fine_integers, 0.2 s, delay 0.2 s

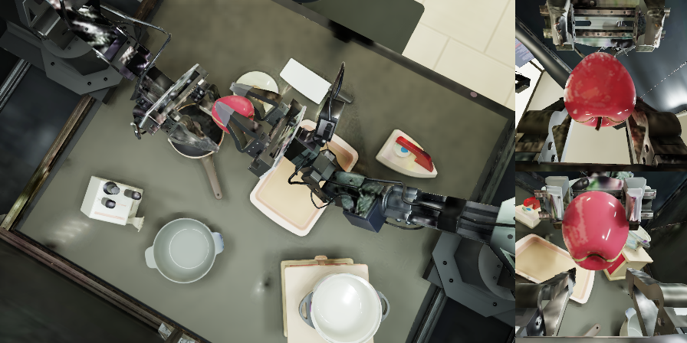R 56 -88 193, 16 94 -31, 85 3 53, 54. L 13 -92 256, -16 -94 30, 85 2 52, 43. Camera 152 34 773, -12 -7 -99, -48 88 0
5641,-8844,19265,-12152,-18619,-14841,5440,1285,-9186,25593,12183,5305,-10014,4264

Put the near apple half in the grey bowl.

4480,-6731,20361,-12136,-18661,-14804,5440,1302,-9195,25581,12183,5305,-10014,0
